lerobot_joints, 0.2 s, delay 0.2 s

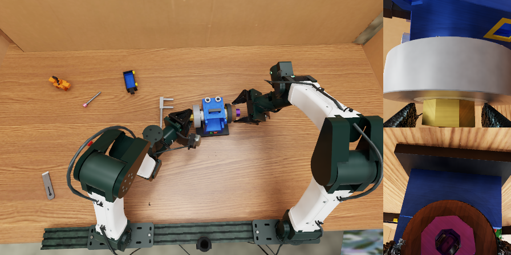R joints 1 115 79 -47 -45 89, 386 -131 98, 7 70 -71, -99 -3 -13, 60. L joints -23 119 28 80 19 81, 379 35 87, 73 -66 -17, -26 -5 -96, 41. Camera 62 39 785, 37 -2 -93, -3 -100 1
{"right_j1.pos": 1.0, "right_j2.pos": 115.3, "right_j3.pos": 79.0, "right_j4.pos": -47.2, "right_j5.pos": -45.3, "right_j6.pos": 88.9, "right_grip.pos": 66, "left_j1.pos": -23.2, "left_j2.pos": 119.2, "left_j3.pos": 28.4, "left_j4.pos": 80.5, "left_j5.pos": 19.1, "left_j6.pos": 81.0, "left_grip.pos": 46}

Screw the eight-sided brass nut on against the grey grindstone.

{"right_j1.pos": 1.1, "right_j2.pos": 115.7, "right_j3.pos": 78.4, "right_j4.pos": -46.3, "right_j5.pos": -45.9, "right_j6.pos": 88.5, "right_grip.pos": 64, "left_j1.pos": -21.1, "left_j2.pos": 118.8, "left_j3.pos": 25.9, "left_j4.pos": 82.7, "left_j5.pos": 21.6, "left_j6.pos": 81.3, "left_grip.pos": 47}
